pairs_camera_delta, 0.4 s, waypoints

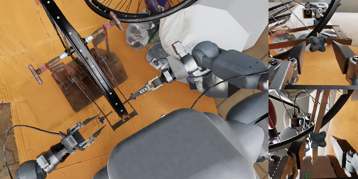R 1 22 1231, -86 51 4, 4 -2 100, 44. L -123 115 1214, 79 -60 13, 62 78 -13, 43. Camera 1428, 0 -16 -99

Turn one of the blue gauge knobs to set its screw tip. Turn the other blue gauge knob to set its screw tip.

R: position x=+1 y=+0 z=+1 rotation rx=+0.6 ry=+0.1 rz=-0.4 grip=+1 | L: position x=-2 y=-1 z=+0 rotation rx=+0.2 ry=-0.1 rz=-0.3 grip=+1
